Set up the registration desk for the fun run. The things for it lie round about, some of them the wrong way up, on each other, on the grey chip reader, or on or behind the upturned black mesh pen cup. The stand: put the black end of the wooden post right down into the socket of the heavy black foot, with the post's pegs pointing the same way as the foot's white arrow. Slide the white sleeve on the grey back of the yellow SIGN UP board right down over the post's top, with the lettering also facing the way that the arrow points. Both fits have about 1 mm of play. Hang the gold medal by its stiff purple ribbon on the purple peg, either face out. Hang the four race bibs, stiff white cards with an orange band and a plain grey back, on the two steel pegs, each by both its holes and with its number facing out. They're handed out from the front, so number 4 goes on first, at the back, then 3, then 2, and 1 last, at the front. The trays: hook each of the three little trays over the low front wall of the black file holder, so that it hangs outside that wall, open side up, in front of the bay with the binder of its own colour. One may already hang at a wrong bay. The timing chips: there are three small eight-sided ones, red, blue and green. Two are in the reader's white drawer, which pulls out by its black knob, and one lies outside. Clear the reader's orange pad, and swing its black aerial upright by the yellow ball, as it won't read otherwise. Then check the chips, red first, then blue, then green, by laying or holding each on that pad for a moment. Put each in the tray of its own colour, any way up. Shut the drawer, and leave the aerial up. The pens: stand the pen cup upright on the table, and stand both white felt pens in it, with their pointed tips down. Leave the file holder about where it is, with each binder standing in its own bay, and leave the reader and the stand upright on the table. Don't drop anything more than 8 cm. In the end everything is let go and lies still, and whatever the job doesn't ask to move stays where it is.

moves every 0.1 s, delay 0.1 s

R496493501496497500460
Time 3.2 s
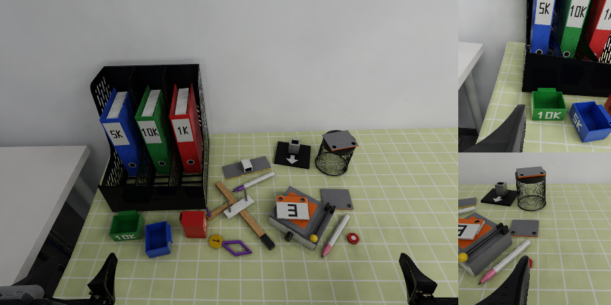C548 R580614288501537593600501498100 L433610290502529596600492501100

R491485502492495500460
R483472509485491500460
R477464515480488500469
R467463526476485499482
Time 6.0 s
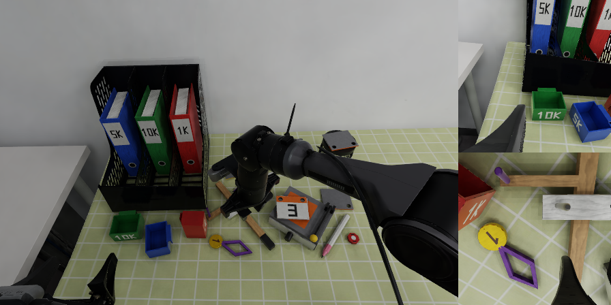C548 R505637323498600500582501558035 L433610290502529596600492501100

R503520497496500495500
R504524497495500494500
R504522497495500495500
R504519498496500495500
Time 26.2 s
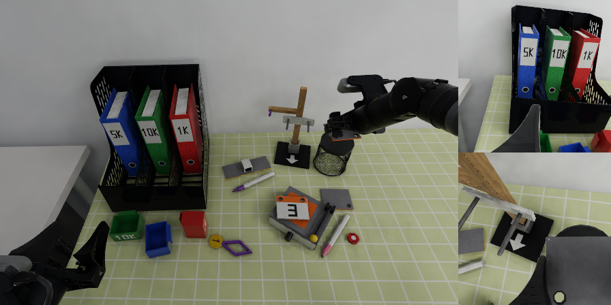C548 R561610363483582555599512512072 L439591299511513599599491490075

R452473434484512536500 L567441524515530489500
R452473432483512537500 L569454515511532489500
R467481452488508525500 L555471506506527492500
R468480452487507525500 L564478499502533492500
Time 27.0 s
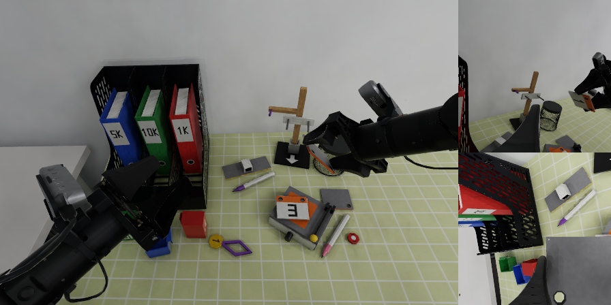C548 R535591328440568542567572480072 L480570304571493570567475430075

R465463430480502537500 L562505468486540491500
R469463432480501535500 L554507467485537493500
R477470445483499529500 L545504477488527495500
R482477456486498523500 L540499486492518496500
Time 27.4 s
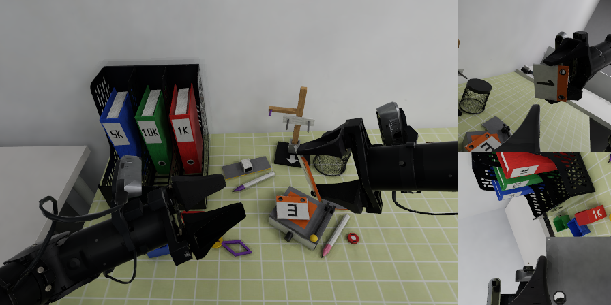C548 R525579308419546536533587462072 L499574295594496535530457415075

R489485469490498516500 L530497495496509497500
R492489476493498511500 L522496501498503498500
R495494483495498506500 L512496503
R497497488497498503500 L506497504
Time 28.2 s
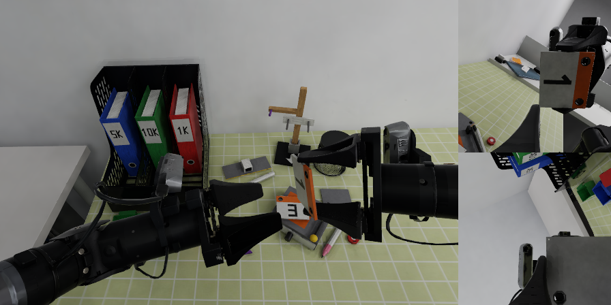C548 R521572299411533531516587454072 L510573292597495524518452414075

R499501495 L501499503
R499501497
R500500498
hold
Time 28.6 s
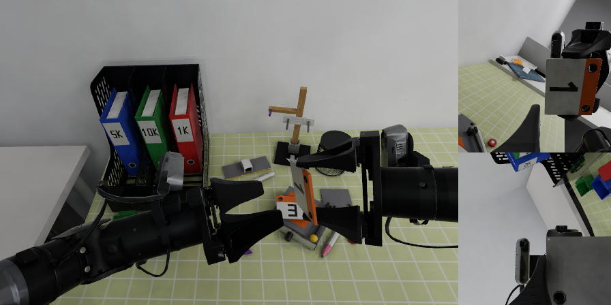C548 R520573297410533530517587453072 L510573293597495524519452414075

hold
hold
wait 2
L506499501
L512498502
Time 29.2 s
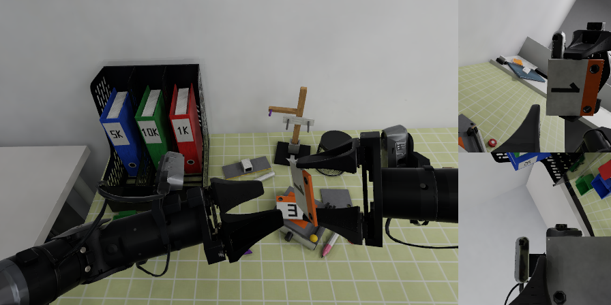C548 R520573297410533529517587454072 L510573293597495524519452414075

L520497505
L525497507501499500500
L523498507
L519498506
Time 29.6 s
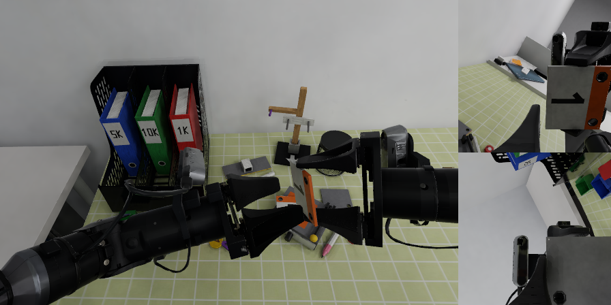C548 R520573297410533529517587454072 L518572294597495524519452414075

L513498504
L510499503
L505499502
L502499501
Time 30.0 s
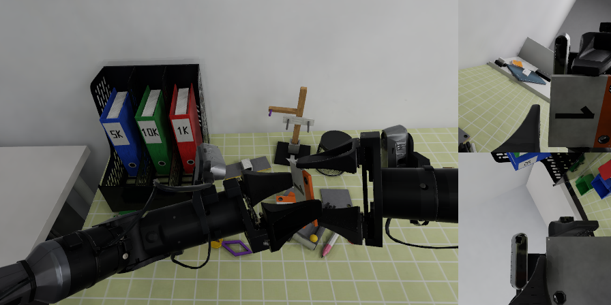C548 R520573297410533529517587454072 L522572295597495525519453414075

hold
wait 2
L500500499500500500495
L500500500500500500495
L500500500500500500491
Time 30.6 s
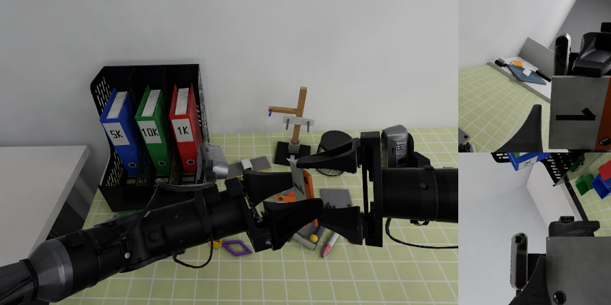C548 R520573297410533529517587454072 L522572296597495525519453414072

L500500500500500500491
L500500500500500500491
L500500500500500500491
L500500500500500500491
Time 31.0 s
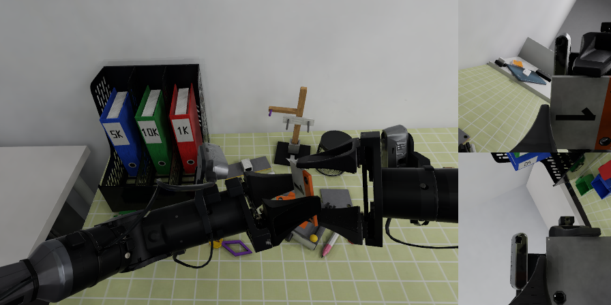C548 R520573297410533529517587454072 L522572296597495525519453414060

L500500500500500500491
L500500500500500500495
L500500500500500500495
L500500500500500500495
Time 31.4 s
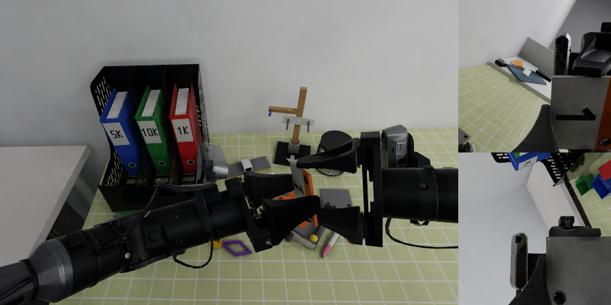C548 R520573297410533529517587454072 L522572296597495525519453414059

L500500500500500500506
hold
hold
R500500500500500500514
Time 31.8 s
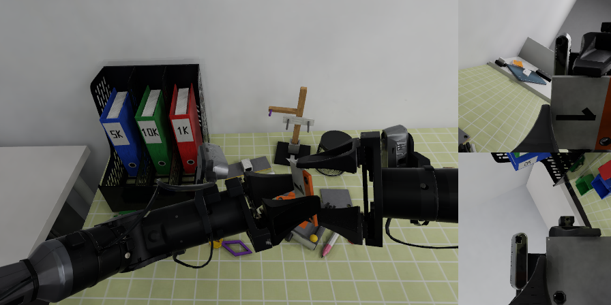C548 R520573297410533529517587454072 L522572296597495525519453414059

R500500500500500500512
R500500500500500500506
hold
hold
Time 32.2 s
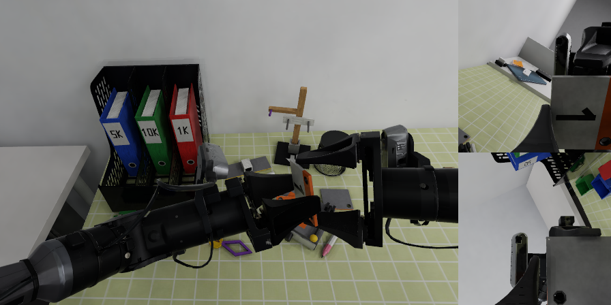C548 R520573297410533529517587454083 L522572296597495525519453414059

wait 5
R512495498501504499500 L500503512500496503500
R524491496502507498500 L501507525500491505500
R533500492500509493500 L501516545499484511500
R536513489498510489500 L501523560498479515500
R538539489496512480500 L497532570496476519500
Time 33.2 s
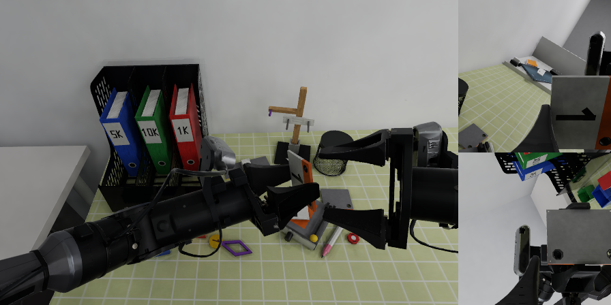C548 R528570296414535538516588455083 L523575304594502535532454417059

R539558490495513473500 L493537573494474521500
R546570493497514467500 L486544571491474524500
R554573498500515463500 L481549569489474526500
R560565502505513461500 L475554559485476528500
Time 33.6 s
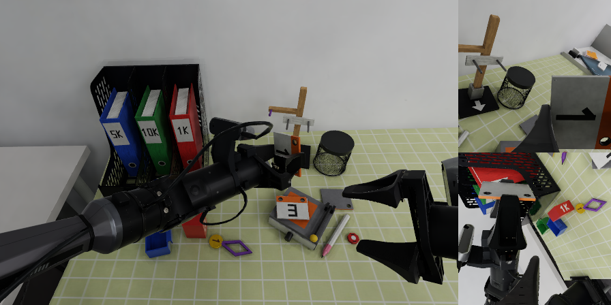C548 R543591291437562547537577447083 L522590330574531560567463436059

R563557504509512461500 L472558551482477529500
R554539506511508468500 L469560537478480529500
R542525507511506475500 L468562527475483529500
R527512507510503483500 L470561510472488528500
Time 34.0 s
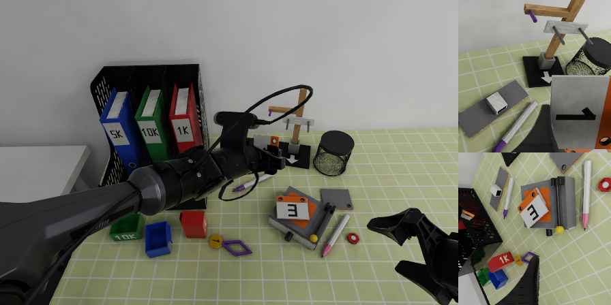C548 R559606291466575556557564449083 L515607344547560565588477458059

R519506506508502488500 L472559498469490526500
R511502505505501493500 L475553484467494524500
R505499504503500497500 L477548475465497523500
R502498504 L481539467465500519500
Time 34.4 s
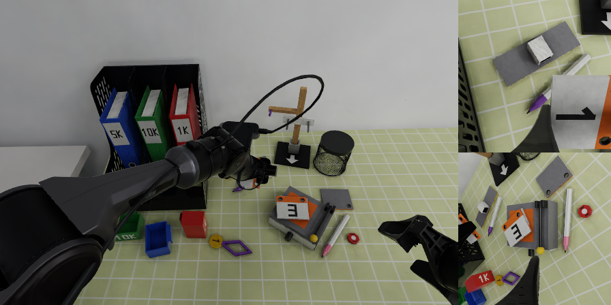C548 R565609291477576561564559451083 L507627343519589542596493472059

R501498504 L484532462466502517500
R501498503 L488523468472503512500
R501498503 L491518475478503509500
R501499503 L494514486487502505500
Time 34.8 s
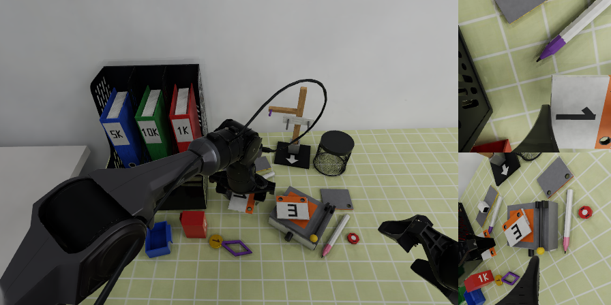C548 R565609292477575562564559452083 L503638331501600505596500471059

R501499502 L495513493493500504500
L496508498497500502500
L497503500
L497499501
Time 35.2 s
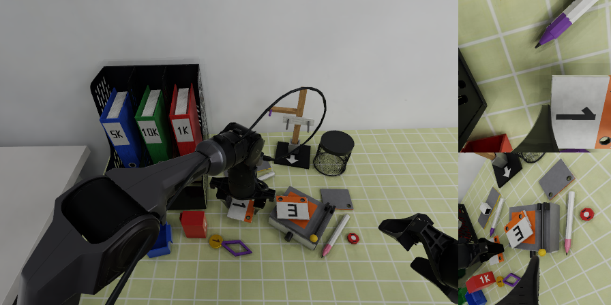C548 R565608292477575562564560452083 L502641329499600500595501470059

L497498501
L497499501
L497499501
L498499501
hold
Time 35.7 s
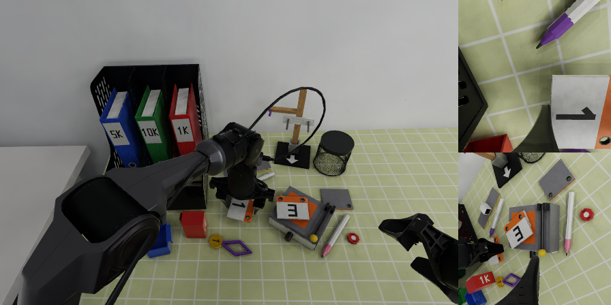C548 R565608292477575563564560452083 L502641329498600499595501470059

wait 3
L500501499
L501503499
L501509499
L501514499
L501518498
L501521499
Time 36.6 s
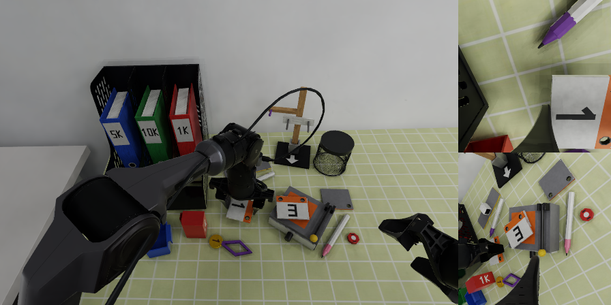C548 R565608292477575563564560452083 L502642329498600499595501470059

L501518499
L501514498
L501510498
L501507498
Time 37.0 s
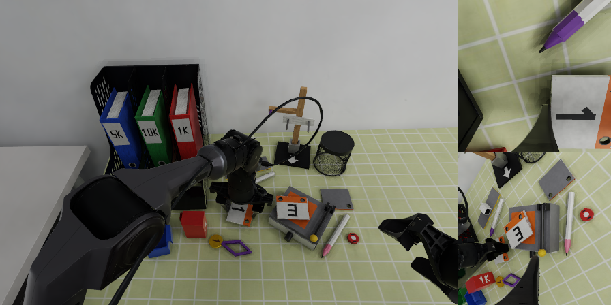C548 R565608292477575563564560452083 L501646329498600499596502470059

L501506498
L500506498
L500506498
L500504499
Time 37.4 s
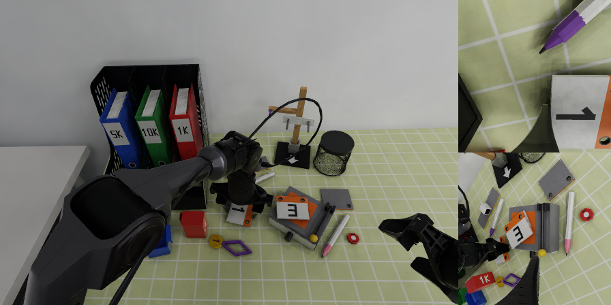C548 R565608292477575563564560452083 L501647329498600499596501470059

L500503499500500500514
L500501500500500500511
L500500500500500500505
hold
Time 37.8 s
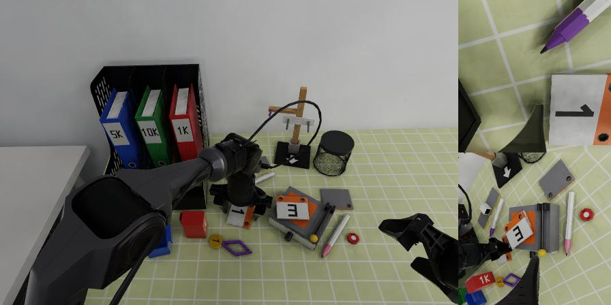C548 R565608292477575563564560452083 L501648329498600499596502470070

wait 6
L500489500
L499478501501500499500
L498468506506497500500
L497462510510494502500
L495469521516487505500
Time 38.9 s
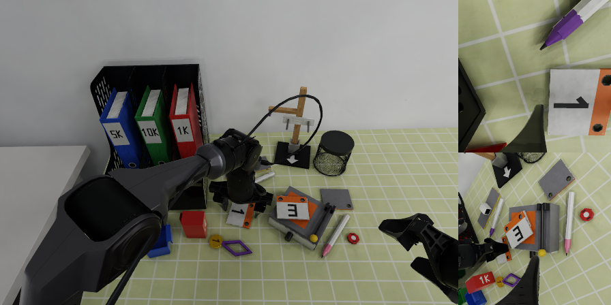C548 R565608292477575563564560452083 L501642330498600503596503473069

L492479529521482508500
L494485537527479508495
L497486542531477506495
L506483546534479501491
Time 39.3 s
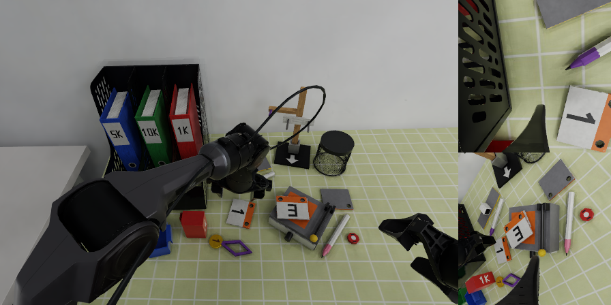C548 R565608292477575563564560452083 L498638338487597522598515492066

L511482546536480497491
L517483542534484494491
L522486537532487492491
L521496529524492494491
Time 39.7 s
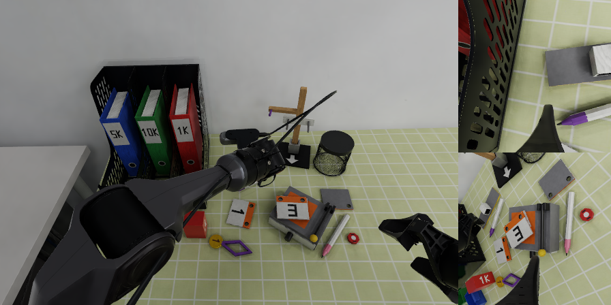C548 R565608292477575562564560452083 L501634352480583552598513518053

L519504522518495495491
L515507515512497497493
L512506510508498497500
L508501507505499498500
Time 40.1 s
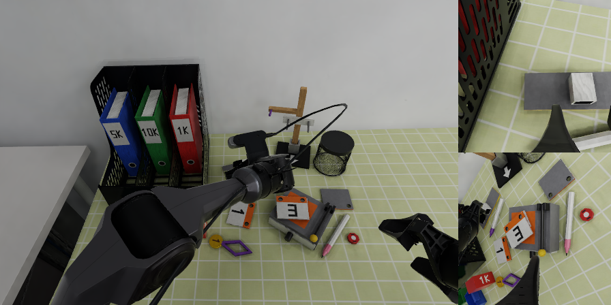C548 R565608292477575562564560452083 L506637358479573565597505526041

L506497504504500498500
L504495503503500499500
L504495503
L503495502
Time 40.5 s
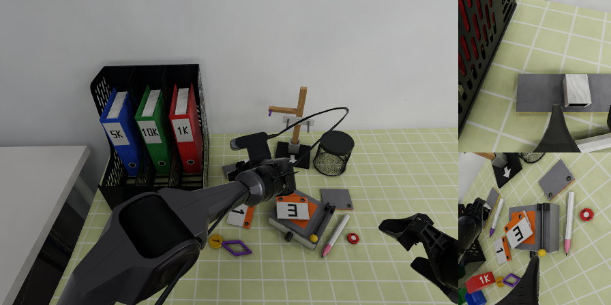C548 R565608292477575562564560452083 L508638359480571567596503526041

L503495502
L502496502
L501497501
hold
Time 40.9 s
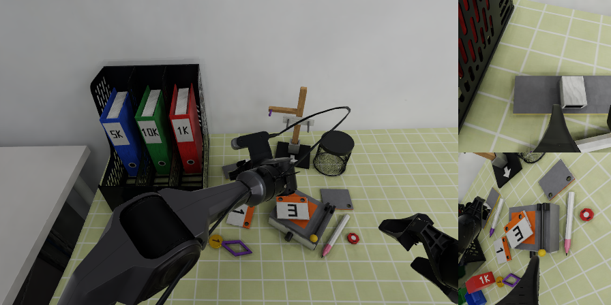C548 R565608292477575562564560452083 L508637360480571568597502526041

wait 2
L497504505
L495508510
L494515516
L493520521
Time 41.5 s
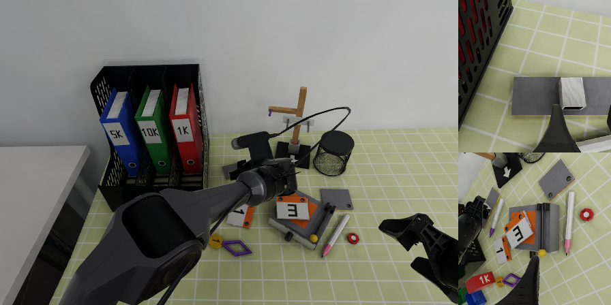C548 R565608292477575562564560452083 L508638361480570568597502526041

L493519521
L494516518
L495510513
L497507509
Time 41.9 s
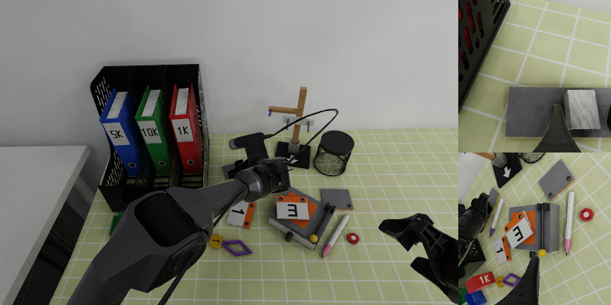C548 R565608292477575562564560452083 L507644366480571568596501527041

L497504506
L498502504
L498501503
L498501503
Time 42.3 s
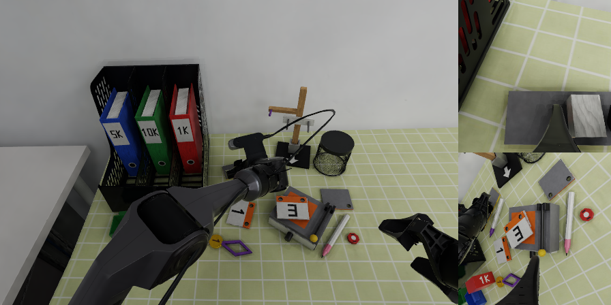C548 R565608292477575562564560452083 L506645367480571568596502527041

L498501503
L498501503
hold
hold
hold
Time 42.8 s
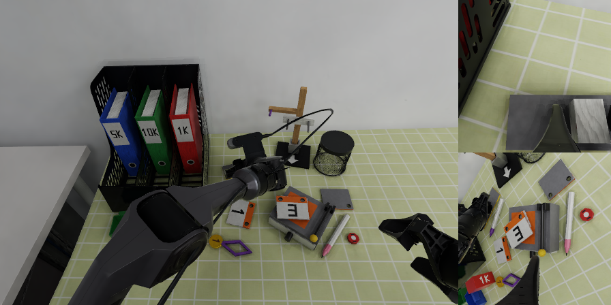C548 R565608292477575562564560452083 L506645368480571568596502526041

hold
L500500499499500500492
L501500499499500500492
L500500500500499500485
L500501499500499499485
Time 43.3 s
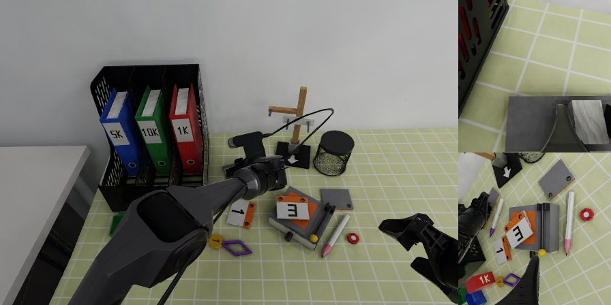C548 R565608292477575562564560452083 L506645368480570568597502525028

L500501499499499499485
L500501499499499499489
L500501499499499500492
L500501499500500500492
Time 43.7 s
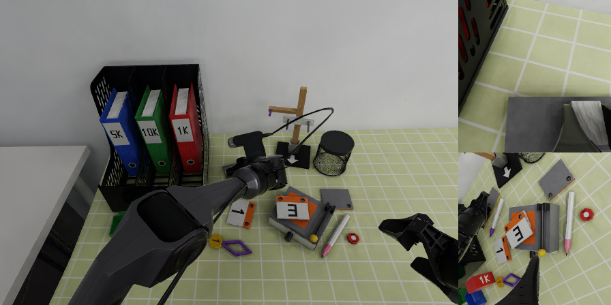C548 R565608292477575562564560452083 L506645368481571568597502526024

hold
L500501498
hold
hold
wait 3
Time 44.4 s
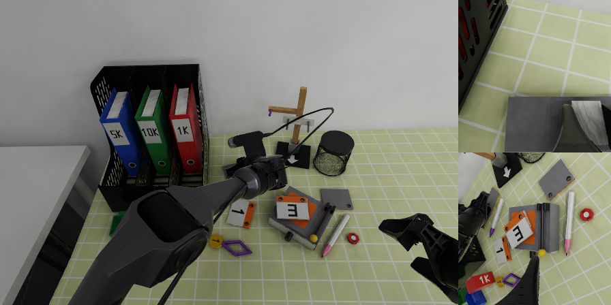C548 R565608292477575562564560452083 L506645368481571568597502526024

hold
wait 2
L500488500
L500475500
L496451496499498498490
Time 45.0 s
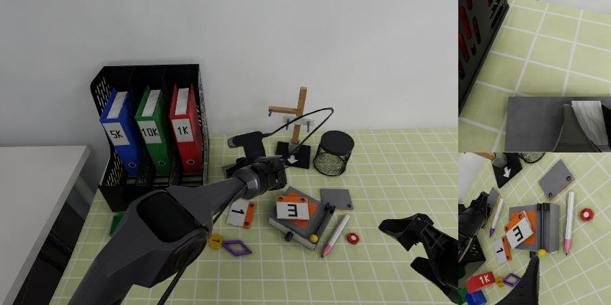C548 R565608292477575562564560452083 L506645368480571568597502526024

L493429493498497495490
R504495511505501496495 L490414486498495491490
R509490522510501493495 L486411481497495489490
R514478543519501488491 L484424473492497488490
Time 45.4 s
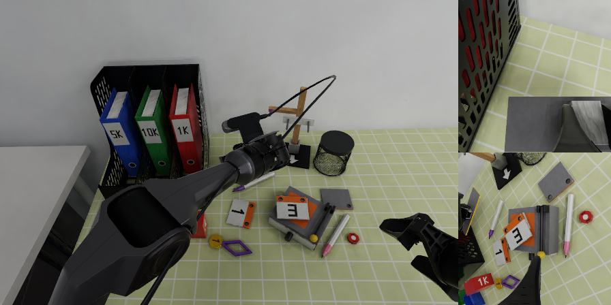C548 R566608293479574564566559453080 L504626364482574565595497530024

R515467557527498484491 L484438466487500487490
R507456566533494482491 L489462458480505484490
R497447568537489481491 L495479451474510481490
R481444562538483482494 L505491449473515476490
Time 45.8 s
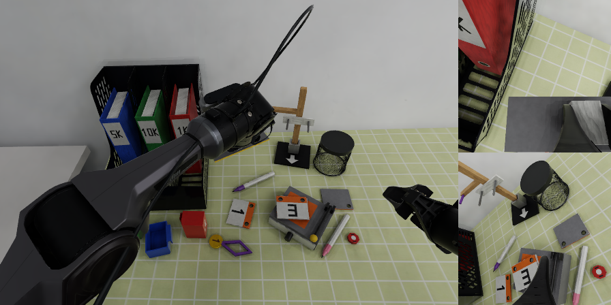C548 R570601310489558580577556470067 L500607353494586551593486533024

R468445555537479484500 L514494450473517472490
R453450542535473487500 L521488455478517468490
R442455532533469490500 L526480461482517464490
R432463516529465494500 L528467470489514460490
